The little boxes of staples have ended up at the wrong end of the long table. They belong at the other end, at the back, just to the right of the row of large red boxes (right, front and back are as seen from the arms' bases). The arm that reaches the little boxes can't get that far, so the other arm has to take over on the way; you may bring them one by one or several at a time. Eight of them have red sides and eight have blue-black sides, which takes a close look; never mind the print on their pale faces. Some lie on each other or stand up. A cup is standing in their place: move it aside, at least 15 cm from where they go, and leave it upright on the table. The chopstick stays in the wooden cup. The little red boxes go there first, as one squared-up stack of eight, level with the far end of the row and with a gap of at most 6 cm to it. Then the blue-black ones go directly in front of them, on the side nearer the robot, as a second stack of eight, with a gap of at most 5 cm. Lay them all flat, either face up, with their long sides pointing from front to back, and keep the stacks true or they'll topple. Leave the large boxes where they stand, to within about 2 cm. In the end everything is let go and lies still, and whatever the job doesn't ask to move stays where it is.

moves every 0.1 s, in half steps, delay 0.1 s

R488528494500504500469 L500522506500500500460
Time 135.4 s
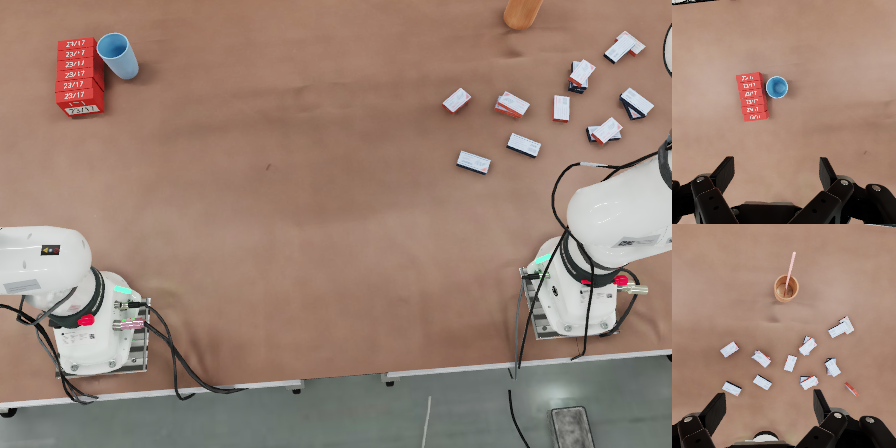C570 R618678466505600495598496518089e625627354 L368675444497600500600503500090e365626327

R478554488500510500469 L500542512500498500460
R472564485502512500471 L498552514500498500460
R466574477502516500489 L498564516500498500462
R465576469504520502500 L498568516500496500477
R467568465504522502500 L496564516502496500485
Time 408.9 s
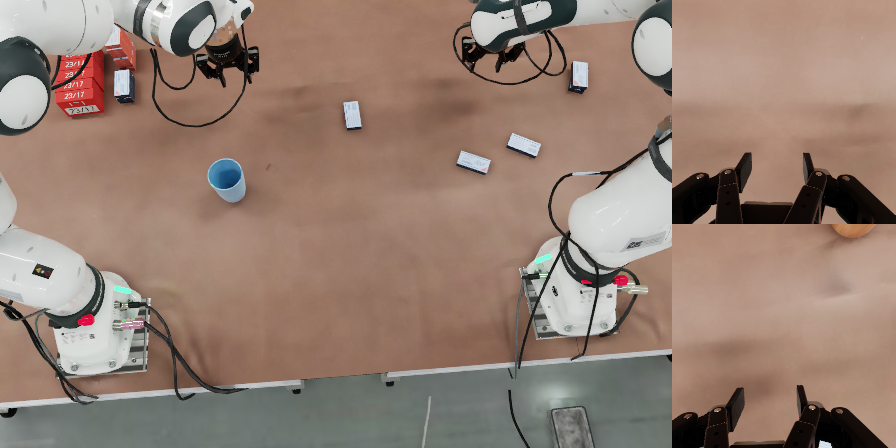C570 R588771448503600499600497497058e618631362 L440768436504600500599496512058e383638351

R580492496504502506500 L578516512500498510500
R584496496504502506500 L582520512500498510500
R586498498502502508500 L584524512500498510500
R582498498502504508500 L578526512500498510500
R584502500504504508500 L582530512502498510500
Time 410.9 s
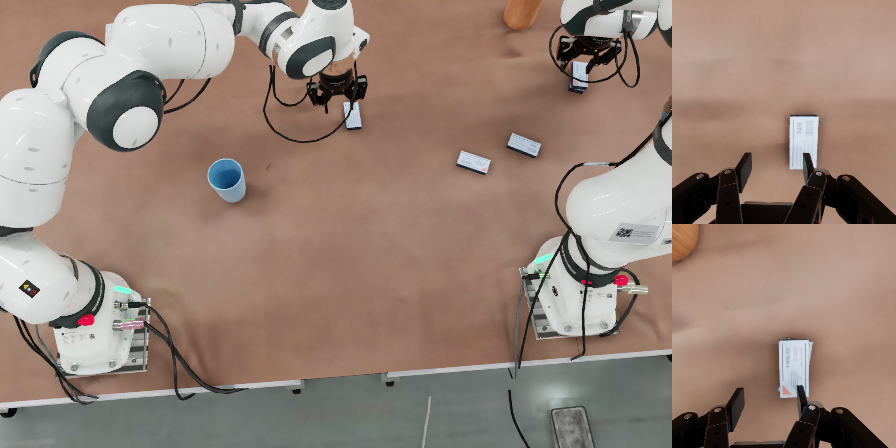C570 R647782455502600498599498486058e632636372 L499784428505600497599496511058e411666362

R532516515504500504500 L526526519508496512500
R530514513504500506500 L524524518508496512500
R526514513504500506500 L520524518508498512500
R522512512504500506500 L514522520508498512500
R516514512504500504500 L508524522508496512500
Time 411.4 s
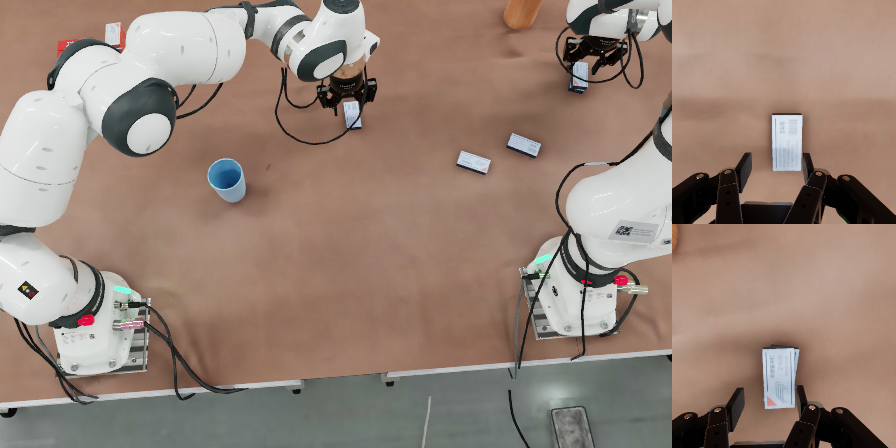C570 R652785457502600498599498485058e633637375 L505786427505600496599496511058e415671363

R512516510504500504500 L504528522508496512500
R510518510504500504500 L500528522508496512500
R508514510504500504500 L496524520508496512500
R508510508504500504500 L496520520508498512500
R508504508504500504500 L494514520508498512500
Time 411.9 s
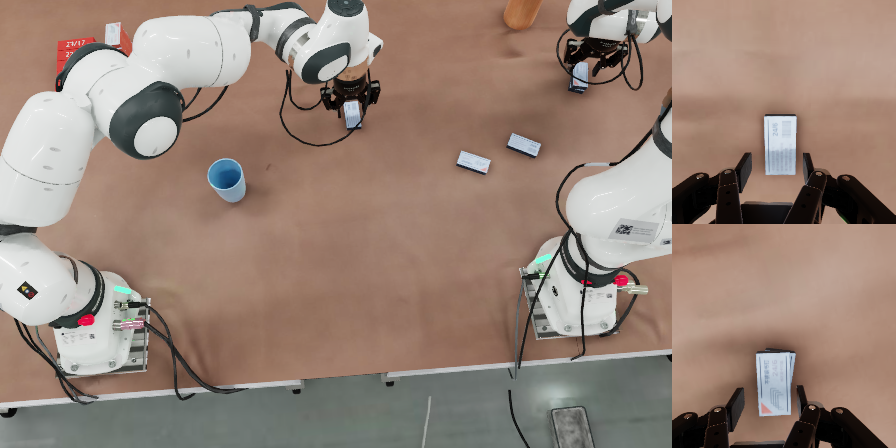C570 R653787457502600498599498485058e634639377 L507789428505600496599496512058e416674364

R506502508504500504500 L494512520508498512500
R506500508504500504500 L494512520508498512500
R506500508504500504500 L492512518508498512500
R506502506 L498512516508498510500
R504502504 L502508512506498506500
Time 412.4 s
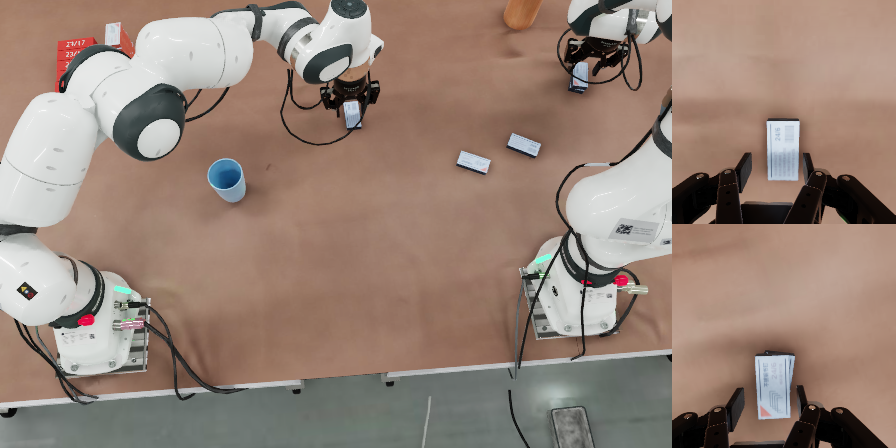C570 R653787458501600499599499485058e634639377 L506790429502600498599499512058e417675363

L502502508
L500498506
L496496504
L496496502
L496498498
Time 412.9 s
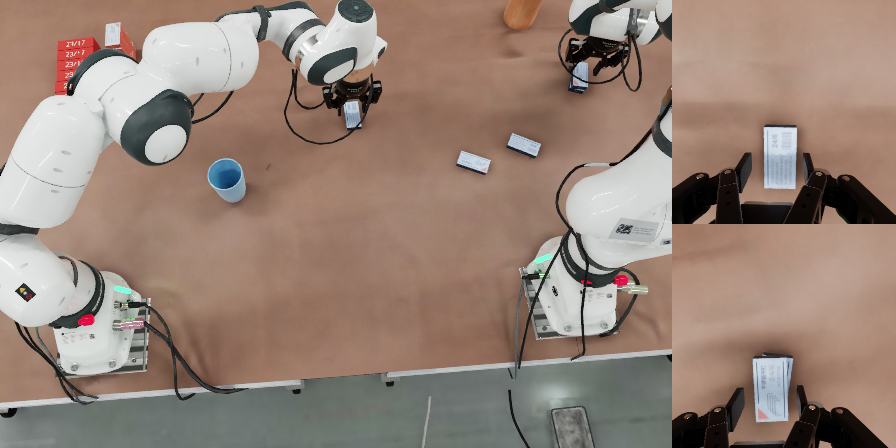C570 R654788458500600500599500485058e634639377 L506791430499600500599500513058e418677363

L496498496
L496498496
L496498496
L496498496
L496498496
L496498496
L498498496
L498498496
L498498496
L498498496
L498498496
L500498496
L500498496
hold
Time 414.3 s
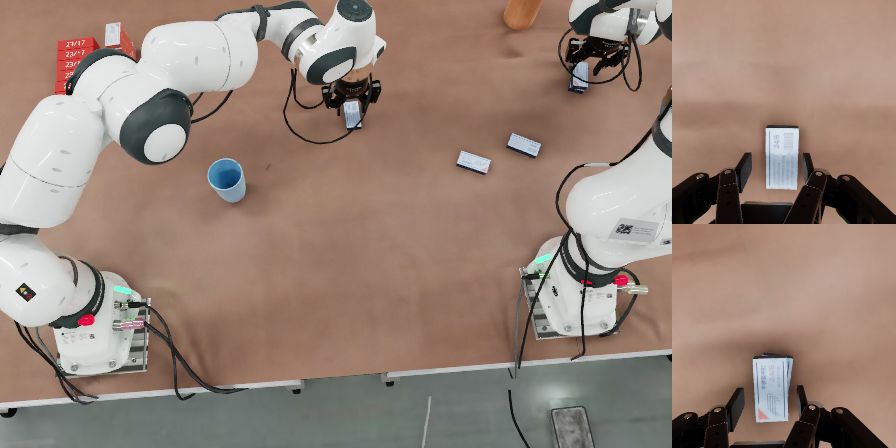C570 R654788458500600500599500485058e634639377 L506791430499600500599501513058e418677363

hold
hold
R500510500 L504512498
R500520500 L508522496
R500526500 L508528496
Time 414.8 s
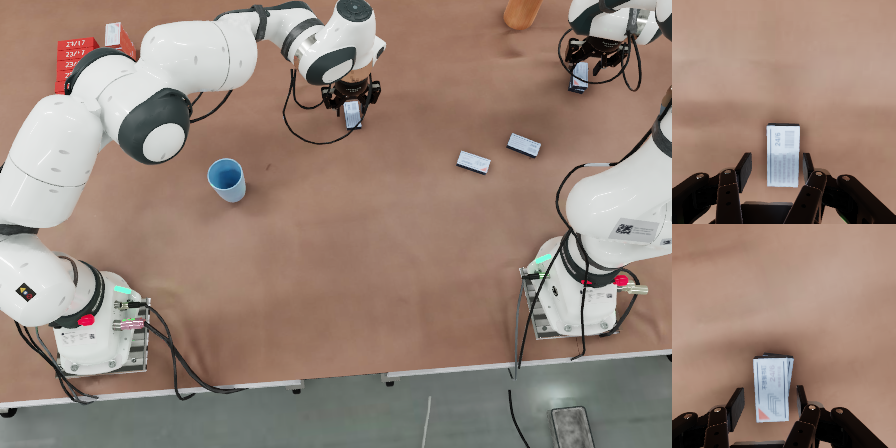C570 R654788458500600500599500485058e634639378 L505791430499600500599501513058e418677363

R500530502 L510532500
R502522502 L512528504
R502514504 L512522506
R502506504 L514516508
R502502504 L514514508
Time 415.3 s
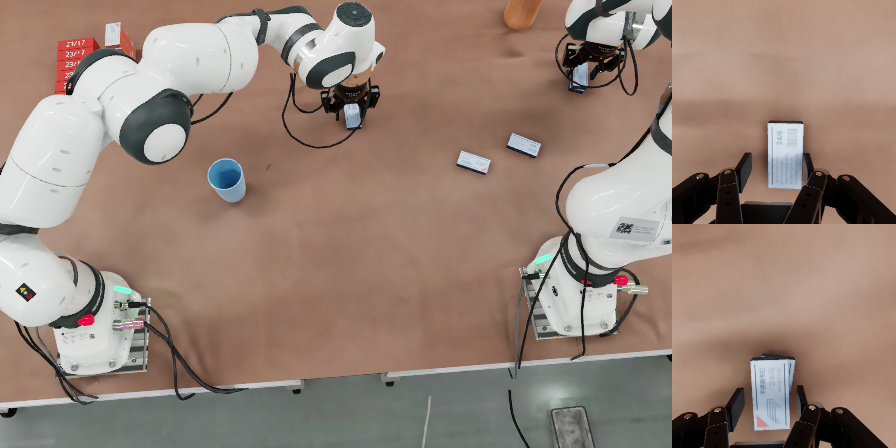C570 R654791458500600499599500485058e634641380 L505793428499600499599501512058e418677363

R502502504 L514512508
R502502504 L514512508
L512512508
L510510508
L510504508
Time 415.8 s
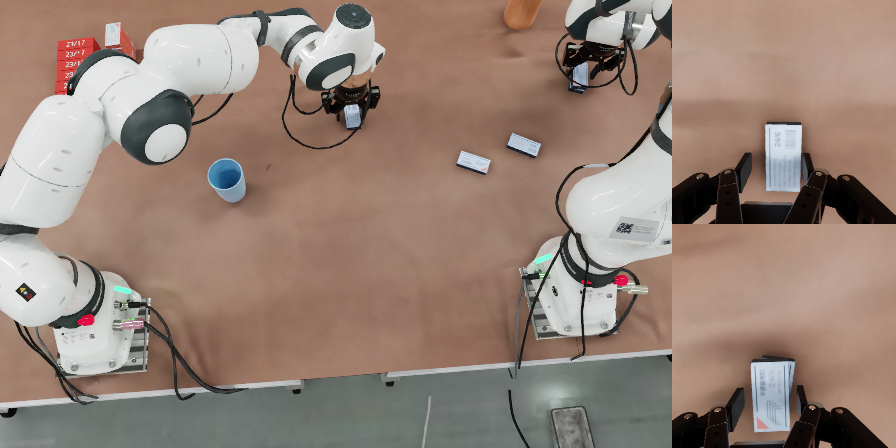C570 R654791458500600499599500485058e634641380 L506794428500600499599500512058e418678363

R502502500500500500460 L508500506502502500460
R502500500500500500460 L506498506502500500460
R500500500500500500460 L502498502500500500460
R500498500500500500463 L498498502500500502460
R500498500500500500466 L496500500500500502466
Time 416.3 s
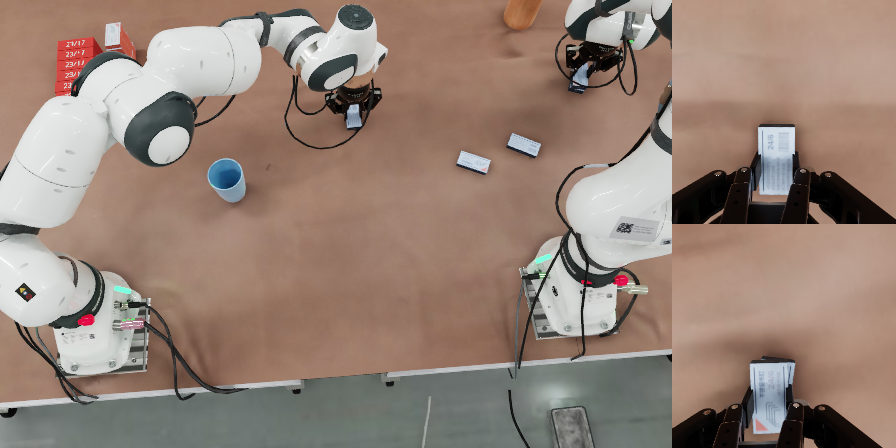C570 R654792458500600500599500485035e634641380 L507795429500600500599500512035e419679363

R500498500500500500466 L494500500500500502466
R500498500500500500466 L494500498500500502466
L494498498
L494498498
L494500500
L494498500
R496478498 L492478500
R492456496 L488458500
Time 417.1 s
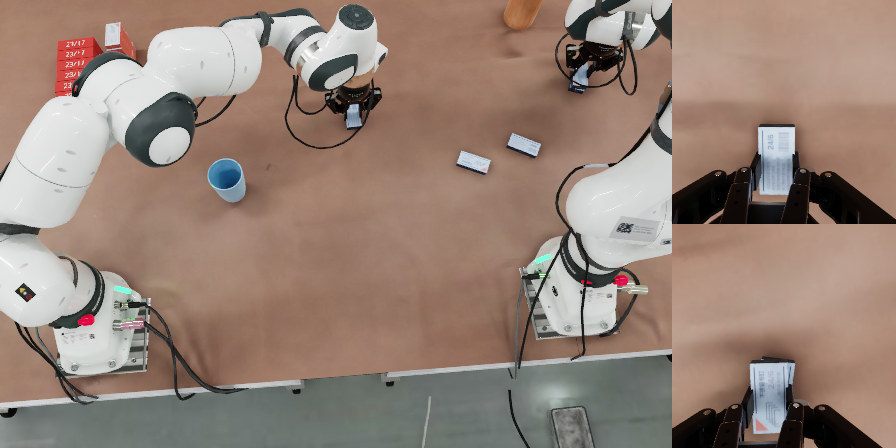C570 R654792458500600500599500485035e634641380 L507795429500600500599500512035e419680363

R458426491500496500490 L456428505
R426400480 L428402507
R407398472498494500490 L406400504
R403408462 L392408496
R413426454498498498490 L394422488494504498490
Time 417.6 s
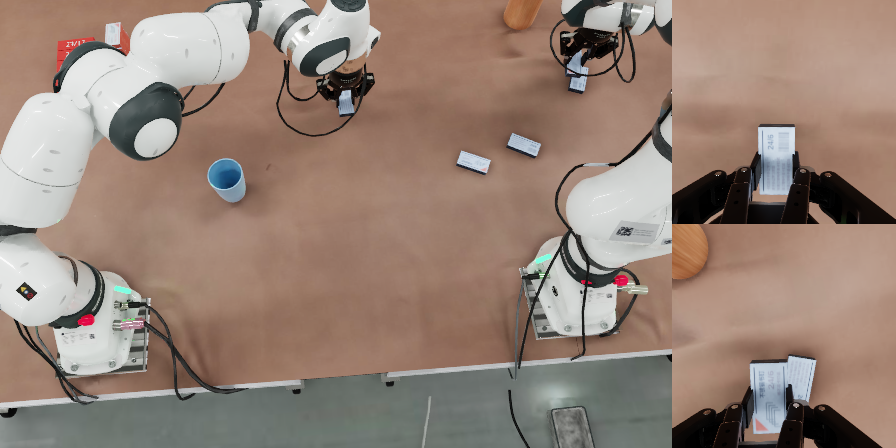C570 R644781461499600501599501488035e632637374 L500783434499600502599501514035e415671363

R417444450498498496490 L396438482494506498490
R419458450 L402450478494506496490
R427466451498498494490 L415460476494506494490
R425472454498498494490 L418468478494506492490
R423476454498498494490 L416470480494506490490
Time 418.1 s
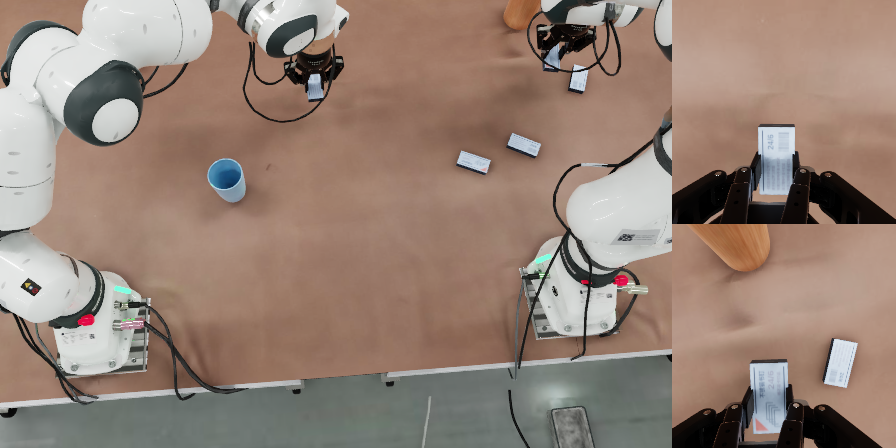C570 R627772458497600501600503491035e627632366 L482773437496600502599504515035e405657360

R431478455498498494490 L422476480496506490490
R427482455498498492490 L420478482496506490490
R425484456498498492490 L418482480496506490490
R431486457498498492490 L424484480494504488490
R429488459498498492490 L420486482496504488490
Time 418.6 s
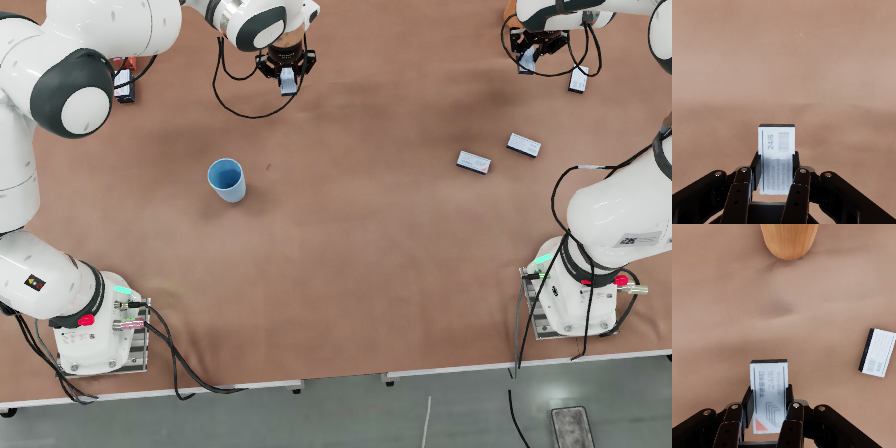C570 R610771454497600501600503494035e623631363 L466770439495600502599505514035e397650358

R427488459498498492490 L416488484496504488490
R435488461500498492490 L422490484496504490490
R431488461500498492490 L420490484498504490490
R429488463500498492490 L418490486498504490490
R435488467500500492490 L426490486498504488490
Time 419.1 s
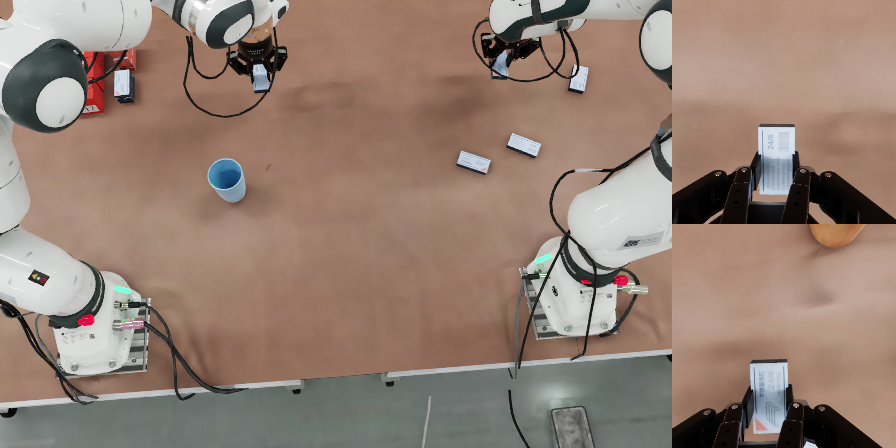C570 R594771451497600500600503497035e620631362 L450770440495600501599505514035e390645357

R431488469500498492490 L420490486498504488490
R429488471500498492490 L418490488498504490490
R434490477500498492490 L424490486500504490490
R430492479500498492490 L422490488500504490490
R428498481500498492490 L422490488500504490490
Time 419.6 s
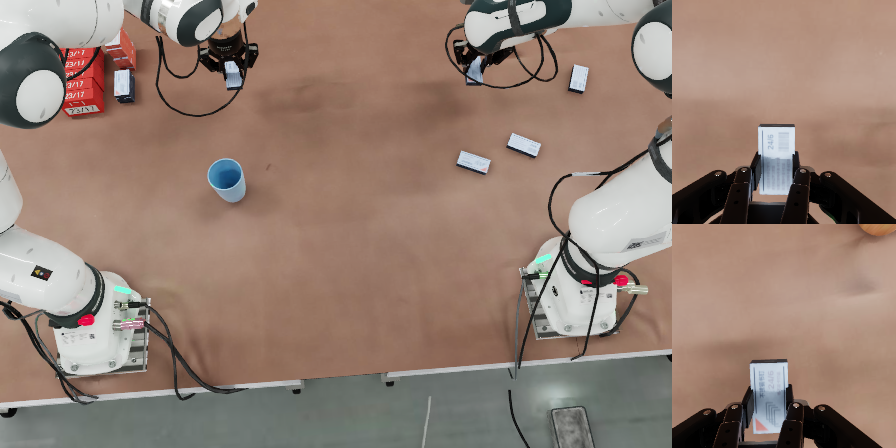C570 R578770446497600500600503500035e616631361 L434770442495600500599505514035e384641355

R432502485500500492490 L428490487500504490490
R428510485500498492490 L424490488500504488490
R424516488500498492490 L422490490500504488490
R430518489500498492490 L428492489500504490490
R426522490500498492490 L424492490502504490490
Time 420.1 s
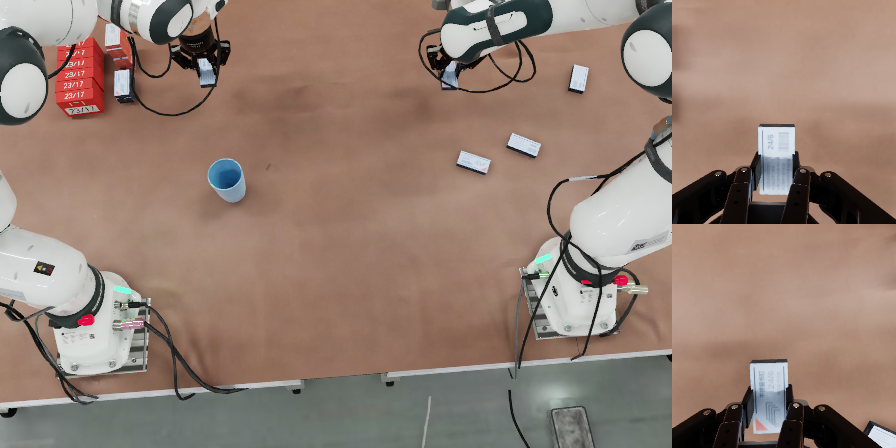C570 R562770443497600500600503503035e612632362 L417770444495600499599505514035e379639353

R422524490500498492490 L424492490502504490490
R428522491500500492490 L430492489502504490490
R424526492500498494490 L426492490502504490490
R424530492500498492490 L424492492502504490490
R430530493500498492490 L432492491502504490490
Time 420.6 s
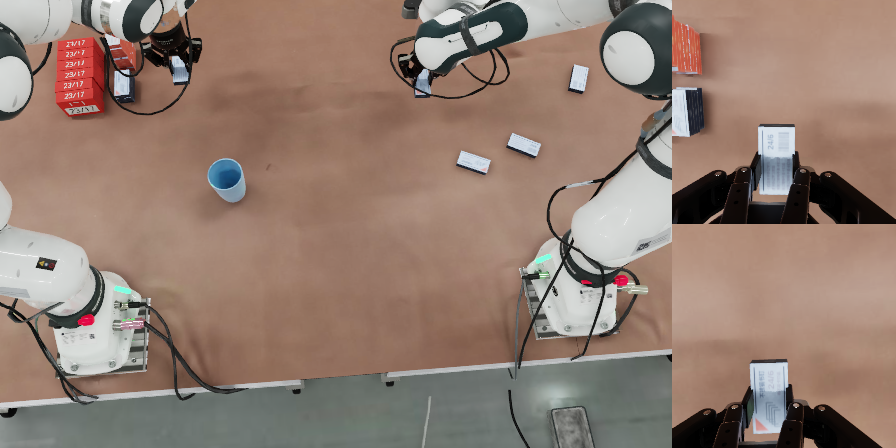C570 R546773440497600500600503506035e607635367 L401770446495600499599505514035e374637352

R426534492502498492490 L428494493502504490490
R422536492502498492490 L426496494502504490490
R428534493502498492490 L432498493504504488490
R424534494502498492490 L430502493504504488490
R422536494502498492490 L428504493504504490490
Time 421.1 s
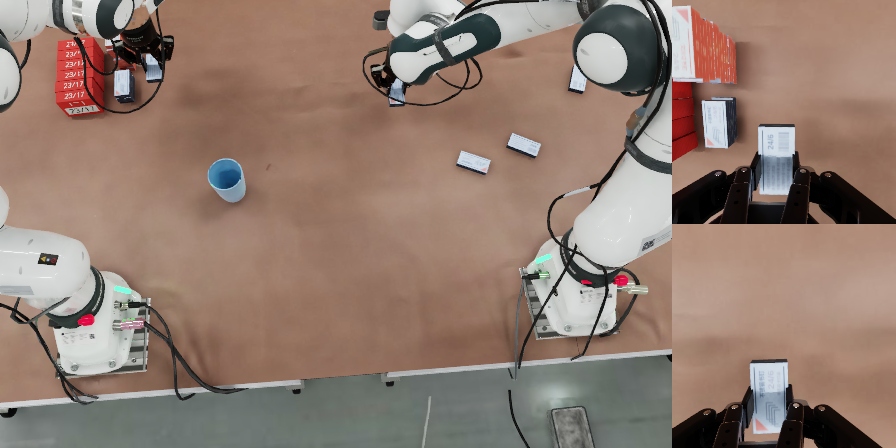C570 R531779437497600499600503508035e600641371 L385770448496600498599505514035e370637352

R428532495502498492490 L434506493504502490490
R426534494502498492490 L434512495504502490490
R422536494502498492490 L434518499504504490490
R428534495504498492490 L438522499504504490490
R432534495504498492490 L448528501504504492490
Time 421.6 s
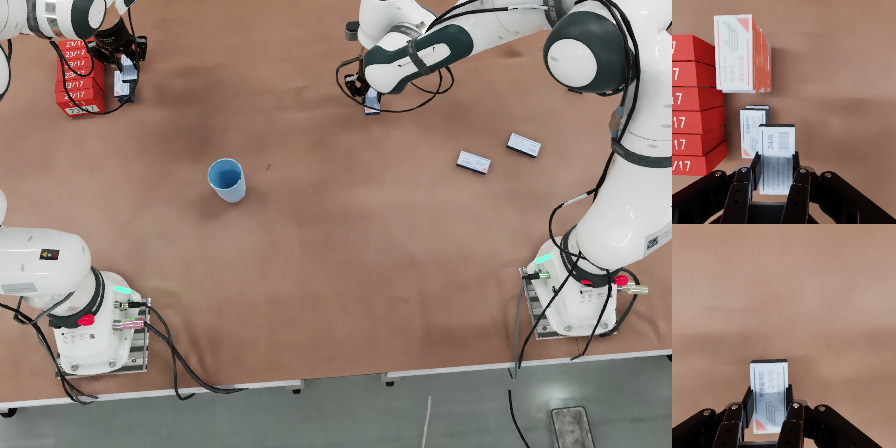C570 R516784434497600498599503511035e592647375 L369772449496600498599504514035e366637353

R442534497504500492490 L462532501504504492490
R452530501504500492490 L476532502504504492490
R462526503504500492490 L484528502504504492490
R476520506504500492490 L492520502504504492490
R488516506506502492490 L498520502504504492490
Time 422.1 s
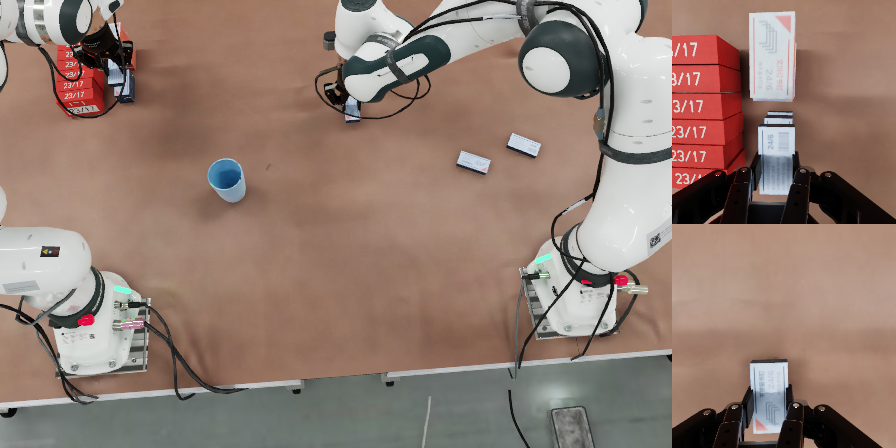C570 R506789432497600498599504513035e586653378 L360776449496600498599504514035e363639355

R498514506506502492490 L502520504504504490490
R502512506506502492490 L504522504504504490490
R502512506506502492490 L506524504504502492490
R502514506506502492490 L506526504504502492490
R502514506506502492490 L506526504504502492490
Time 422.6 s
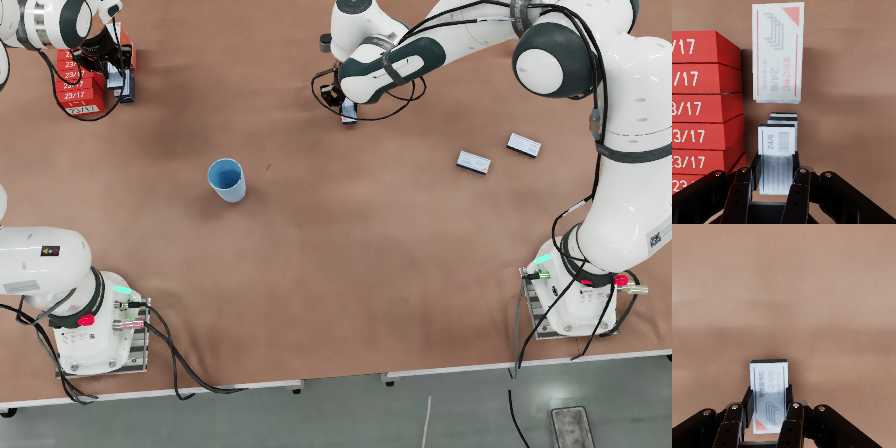C570 R503791432497600497599504513035e585656379 L359780449496600498599504514035e363640357

R502514506506502492490 L506522504504502492490
R502510506506502492490 L506514504504502492490
R502508506506502492490 L506508506504502492490
R502506506508502492490 L506504506504502492490
R504504506508502492490 L506502506504502492490
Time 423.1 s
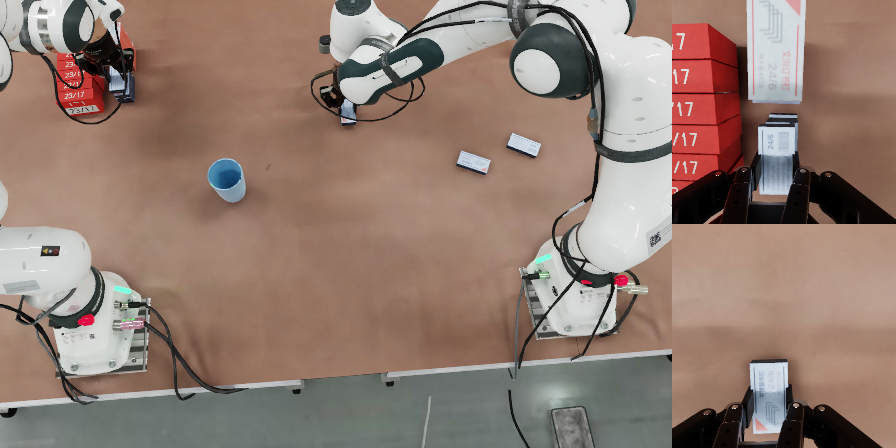C570 R503792432497600497599503513035e584657379 L359782449497600498599504514035e363641359

R504504504506502494490 L506502506504502492490
R504502502 L506502504504504494490
R504502502 L506504502502502496490
R504500502 L506504498
L508502496
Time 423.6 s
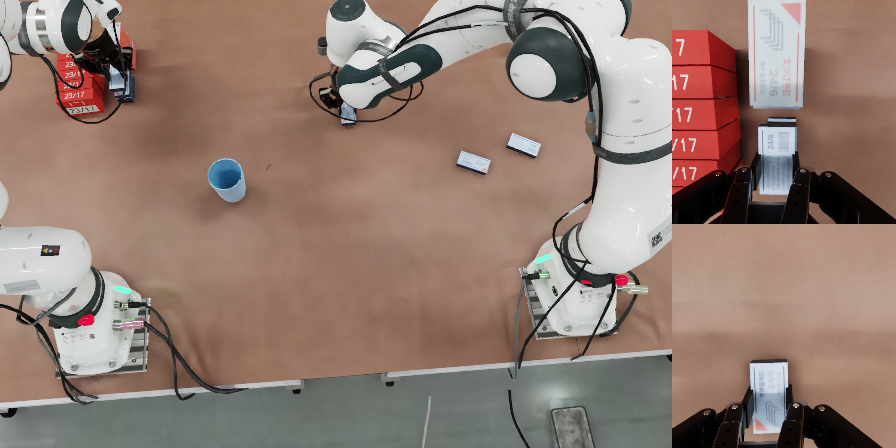C570 R503793433500600500599500512035e583657379 L359783450499600499599501513035e362641359

L506500496
L504500498
L500498498
L500498496
L498498496
L500498496
hold
R500504500 L502502494
R500508500 L502506492
R500508500 L502504494
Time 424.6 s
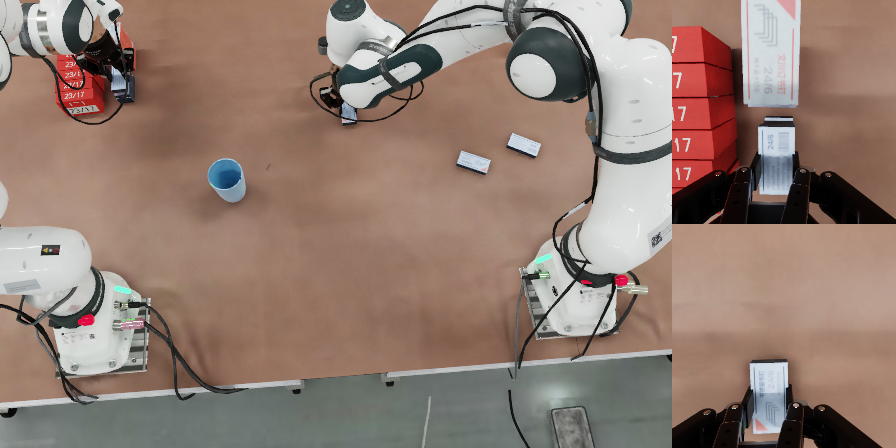C570 R504793433500600500599500512035e583657379 L360783450500600499599500513035e362641359

R498508500 L500502496
R498504500 L500500498
R498502502
hold
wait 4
R498502502500500502524 L500498500500500500524
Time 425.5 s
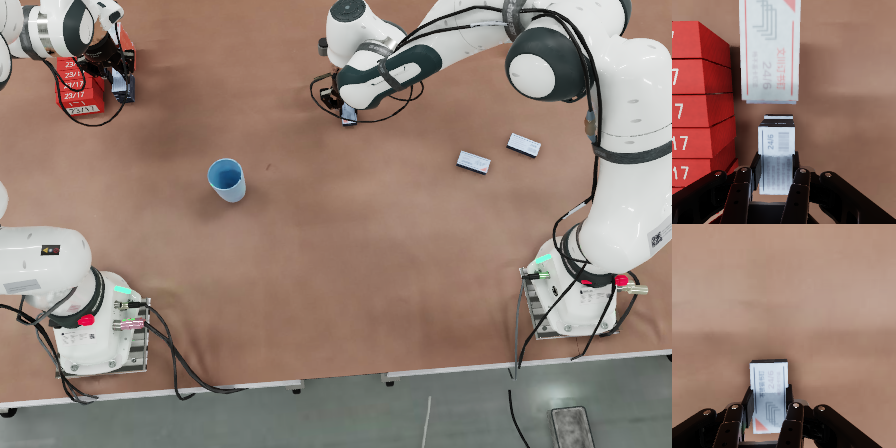C570 R504794433501600500599499512035e583657379 L360784449500600499599500513035e362641359

R498502502500500502524 L500498500500500500524
R500476502500500500524 L502470500500500500524
R504450502500500500515 L504440500500500500518
R536422505500502500500 L522420496500500500505
R570398505498506498500 L542410489
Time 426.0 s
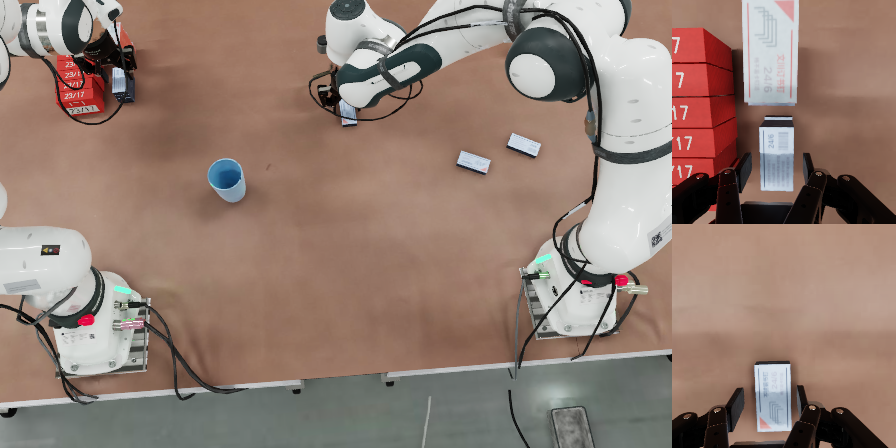C570 R503792434500600501599500512058e584656378 L360781450500600500599500513058e362640357

R596396500496506498500 L564426485
R610406490494506498500 L578450480
R610420478494506500500 L582472476
R609438472492506500500 L586486476
R609450470492506502500 L588492478
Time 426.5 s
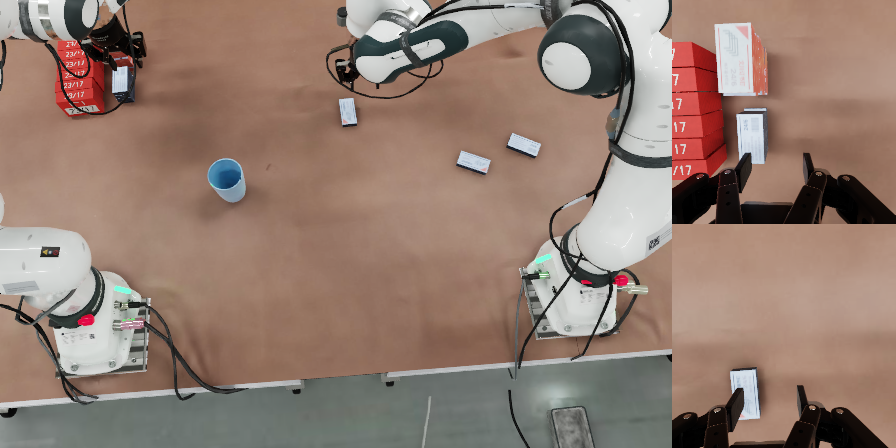C570 R514778441501600503600499507058e591648375 L370770449501600501599499511058e365636351

R601460470492504502500 L580492480
R603468474492504502500 L580492480
R606472478494504502500 L580492480
R600476478494504504500 L574492482
R602480480496504504500 L578492482
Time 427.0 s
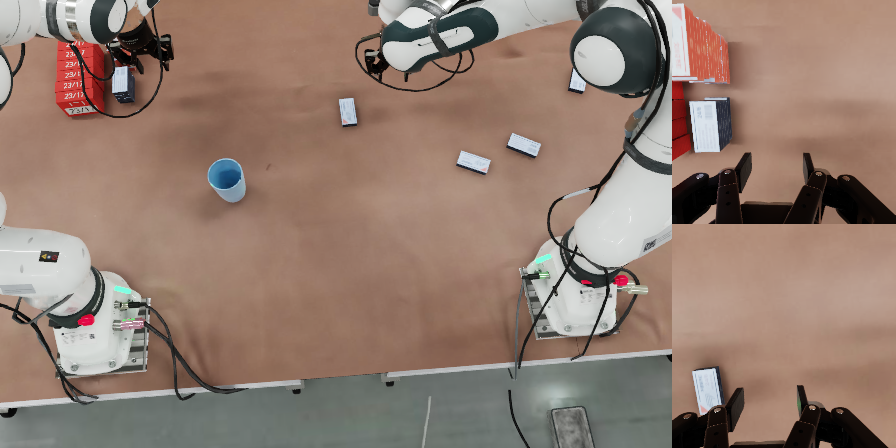C570 R532772442502600502600498502058e600640370 L389769447502600501599498511058e369635350

R604482484496506504500 L580494484498496504500
R598484482496506504500 L574494486498496504500
R600486484496506506500 L576494488498496506500
R602488484498506506500 L578494492498496506500
R598488484498504506500 L574494496498498506500
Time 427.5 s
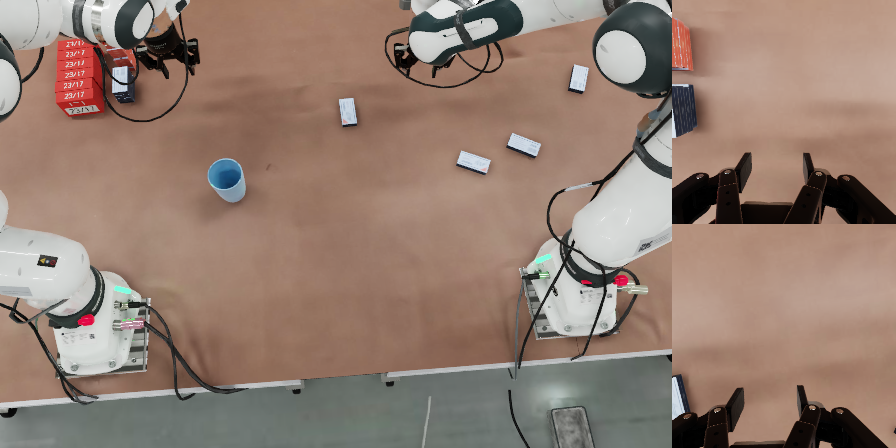C570 R547771444503600501600497498058e606636367 L403769443503600501599497511058e373635349

R600488484498504506500 L578496500498498506500
R600486484498506506500 L580498502498498508500
R594486484498506506500 L576502504498496508500
R596486484498506504500 L580506506498498508500
R598488484498506504500 L582508508498498508500
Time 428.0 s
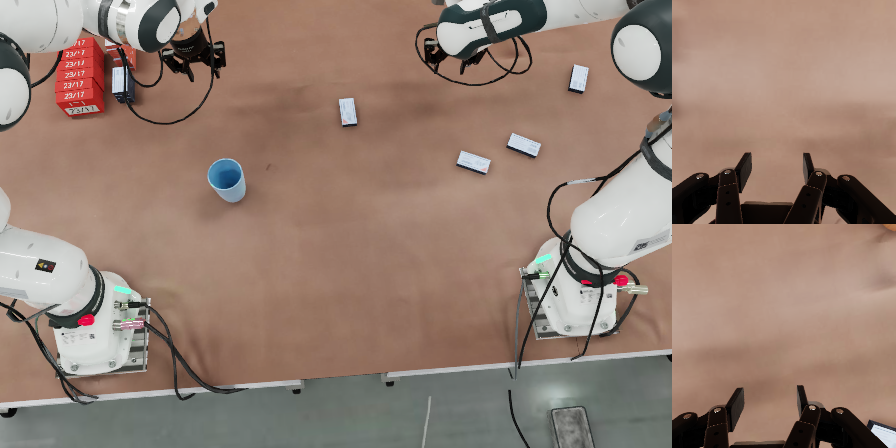C570 R566771447502600501600498493058e612633365 L420767440504600500599496512058e377636349

R592488484498506506500 L574510510498498510500
R594490486498506506500 L578512512498498510500
R596490486500506506500 L580512512500498510500
R588490484500506506500 L576512512500498510500
R590494484500506506500 L578516512500498510500
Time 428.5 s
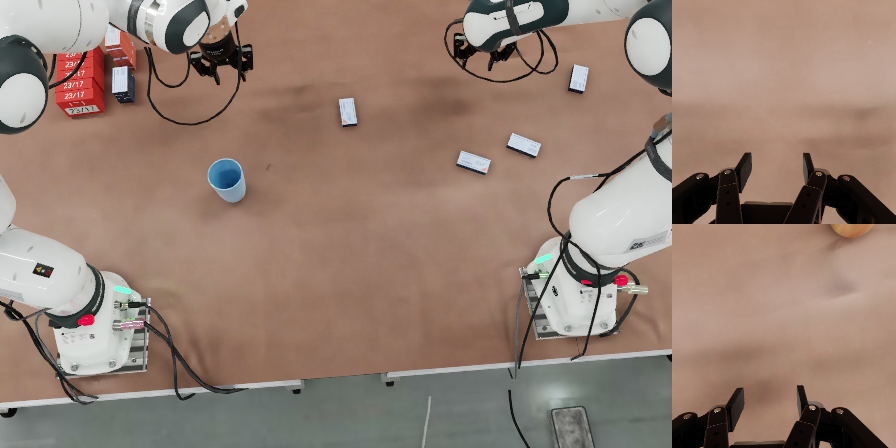C570 R583771450503600500599497489058e616632364 L436768438504600500599496511058e382638351

R592496484498506508500 L582518510500496508500
R586496484498506508500 L576520512500496508500
R588500486500506506500 L578524512500498510500
R588502486500506506500 L580526512500498510500
R582504484500506506500 L578526514500498510500
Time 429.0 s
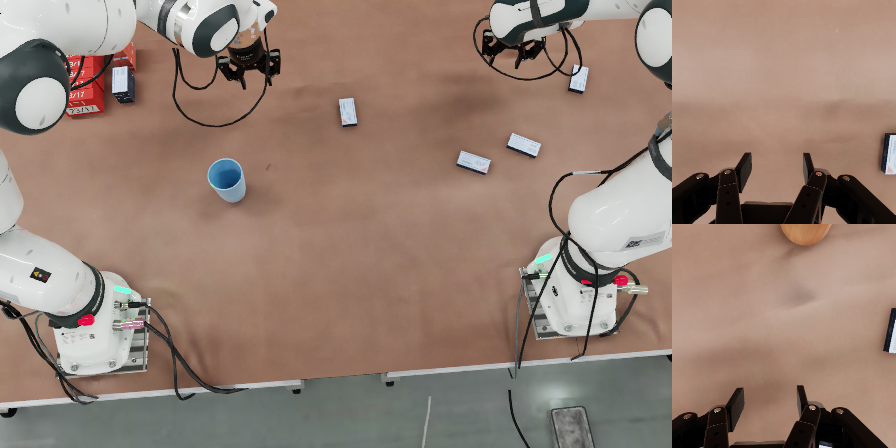C570 R600772452503600500599497484058e620631364 L451770436504600499599496512058e388642354

R584510486500506506500 L580530512500498510500
R584514488500506508500 L582532514502498510500
R578518488500506508500 L576532514502496510500
R580526490500506506500 L580536514502496510500
R580532494500506506500 L580540512502496510500
